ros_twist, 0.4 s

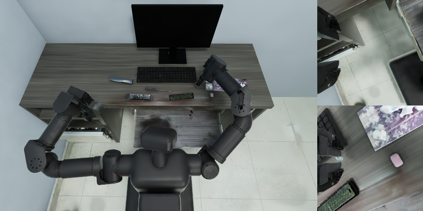R 565 -265 177, 13 21 -97, -86 51 0, 13. L 320 408 173, 0 0 -100, -91 42 0, 45. Camera -148 3 1159, 48 0 -88, 0 -100 0

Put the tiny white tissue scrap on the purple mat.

right_twist: {linear: {x: 0.148, y: -0.177, z: -0.007}, angular: {x: 0.03, y: -0.01, z: -0.50}}
right_gripper: {position: 0.007}
left_twist: {linear: {x: 0.000, y: 0.000, z: 0.000}, angular: {x: 0.00, y: 0.00, z: 0.00}}
left_gripper: {position: 0.045}
